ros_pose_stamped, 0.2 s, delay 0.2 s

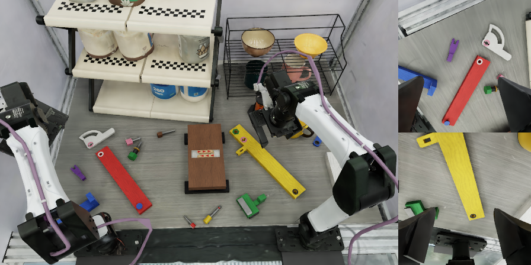R 277 -216 156, 25 5 -97, 33 -94 4, 81. L 236 452 238, 34 44 -83, 91 -39 17, 103. Camera -193 21 953, 53 0 -85, -2 -100 -1
right_pose: {position: {x: 0.2771, y: -0.2159, z: 0.1556}, orientation: {x: -0.977, y: -0.170, z: -0.129, w: 0.003}}
right_gripper: {position: 0.0808}
left_pose: {position: {x: 0.2356, y: 0.4523, z: 0.2376}, orientation: {x: -0.785, y: -0.545, z: -0.280, w: 0.089}}
left_gripper: {position: 0.1028}

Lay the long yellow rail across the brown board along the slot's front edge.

right_pose: {position: {x: 0.2832, y: -0.2111, z: 0.0715}, orientation: {x: -0.950, y: -0.311, z: 0.008, w: -0.002}}
right_gripper: {position: 0.0806}
left_pose: {position: {x: 0.2040, y: 0.4804, z: 0.2493}, orientation: {x: -0.776, y: -0.554, z: -0.244, w: 0.176}}
